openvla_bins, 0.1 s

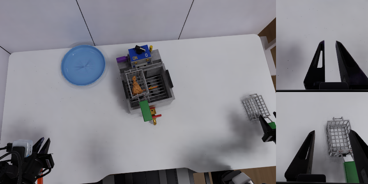R 470 87 704, -13 -74 66, 99 -16 1, 49. L -304 160 638, 4 -56 82, 100 5 -1, 17. Camera 837, 0 -27 -96

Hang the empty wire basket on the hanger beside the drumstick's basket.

133 134 129 132 125 123 136 128 128 128 128 128 128 44
